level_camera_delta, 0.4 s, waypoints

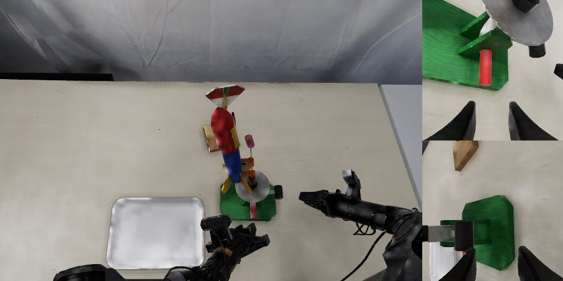R 300 837 287, -73 54 42, 59 81 -2, 34. L 128 830 200, 49 61 63, 79 -61 -2, 25. Camera 926, 4 88 48, 100 -4 0

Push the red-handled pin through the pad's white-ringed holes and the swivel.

done
